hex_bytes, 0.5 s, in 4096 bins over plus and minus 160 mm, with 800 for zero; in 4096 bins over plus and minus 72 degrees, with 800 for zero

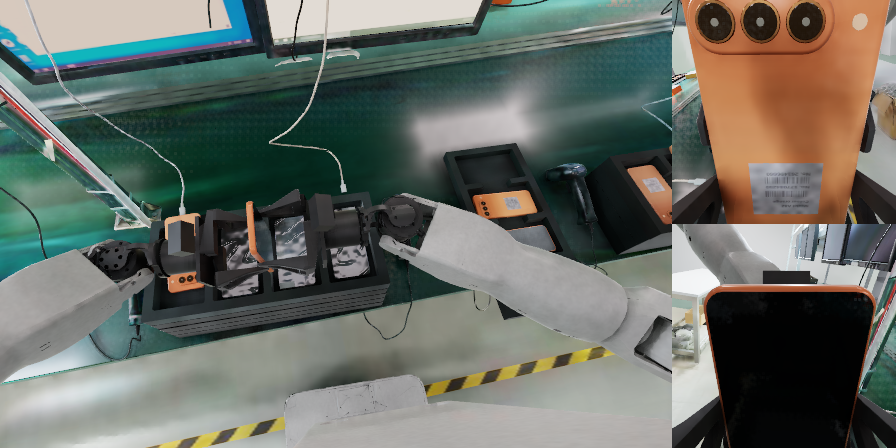R -114 460 207, -99 -3 -15, -14 -17 98, 75. L -129 494 211, 99 1 14, 14 17 -98, 75. Base. Head -9 63. Camera 803, -1 89 45, 100 1 0

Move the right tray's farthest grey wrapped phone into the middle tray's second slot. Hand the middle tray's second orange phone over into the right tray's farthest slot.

79A7F97E57FF7DD80E9D581D7FF80C80380E7FE000800800800800800
